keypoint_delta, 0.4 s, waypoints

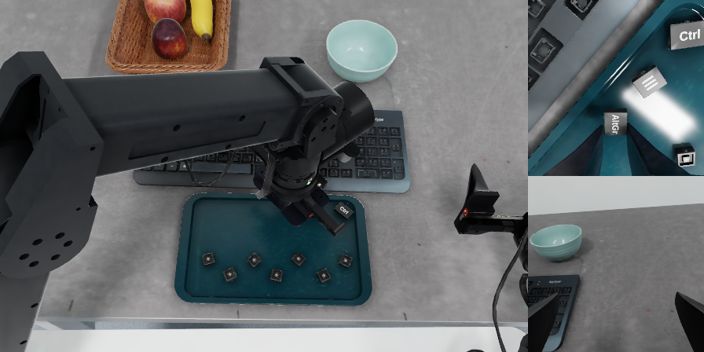R 307 496 275, -1 24 97, 100 7 -1, 88. L 34 591 272, 1 100 2, 64 1 -77, 15. Camera 623, 0 87 48, 100 0 0

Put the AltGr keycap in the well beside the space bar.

R500500500 L492485504509499528503499500
